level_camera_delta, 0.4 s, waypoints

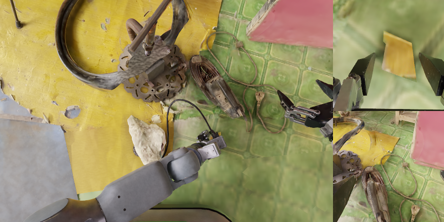R 339 534 118, -21 60 77, 97 0 26, 101. L 223 903 -22, 52 82 23, 41 0 -91, 56. Camera 909, 3 99 10, 100 -3 0

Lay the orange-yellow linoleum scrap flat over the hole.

L500503499500500500499
